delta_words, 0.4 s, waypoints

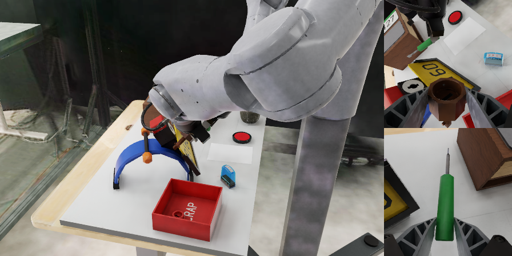R 41 574 1022, -49 83 29, 45 -5 89, 20. L -8 478 820, 9 74 67, 66 46 -59, 42. Camera 680, 0 49 87, 100 0 0

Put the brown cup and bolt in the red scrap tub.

R left 13 down 58 away 22 tipaway 1 cw 8 tipleft 6 close 20 L left 19 down 71 near 58 tipnear 4 ccw 7 tipright 9 close 42
